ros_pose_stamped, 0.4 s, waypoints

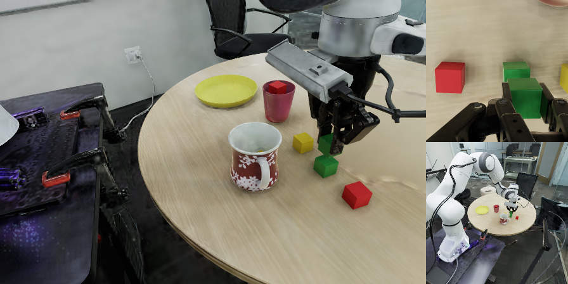R 594 -200 70, 1 1 -100, -1 100 1, 30. Camera 306 -496 375, 20 77 -61, 95 -31 -9
pose: {position: {x: 0.5944, y: -0.1997, z: 0.0697}, orientation: {x: -0.003, y: 1.000, z: 0.005, w: 0.005}}
gripper: {position: 0.0301}

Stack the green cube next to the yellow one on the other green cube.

pose: {position: {x: 0.5952, y: -0.2030, z: 0.0677}, orientation: {x: 0.000, y: 1.000, z: 0.001, w: -0.001}}
gripper: {position: 0.0002}
